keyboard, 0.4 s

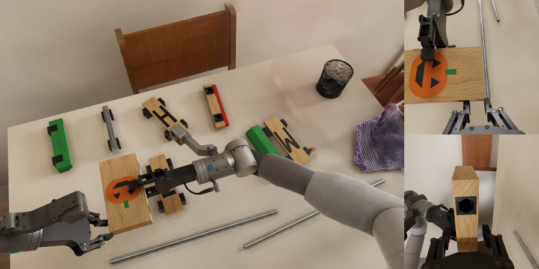R -148 669 269, -95 2 -31, 2 100 0, 51. L -203 667 176, 67 70 23, 32 0 -95, 23. Camera 811, 0 85 53, 100 0 0

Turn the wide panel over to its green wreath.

R> a7 s2 x1 L> x23
